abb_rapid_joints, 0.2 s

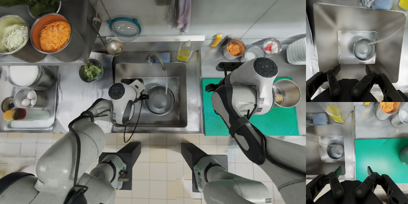R joints 3 -12 -2 -140 0 128 0, 456 -302 241, 0 1 -100, 0 -100 -1, 88. L joints -22 4 0 -149 -13 157 -10, 435 134 105, 7 -12 -99, 0 -99 12, 88. Camera 299 0 1018, 12 5 -99, 1 -100 -5
T_ROB_R: MoveAbsJ [2.7,-12.0,-2.2,-140.4,0.0,127.7,0.4], vmax, fine, tool0;
T_ROB_R: g_MoveTo 87.8;
T_ROB_L: MoveAbsJ [-21.7,4.0,-0.5,-148.6,-13.5,157.5,-9.9], vmax, fine, tool0;
T_ROB_L: g_MoveTo 87.7;

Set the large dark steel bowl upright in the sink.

Stop;
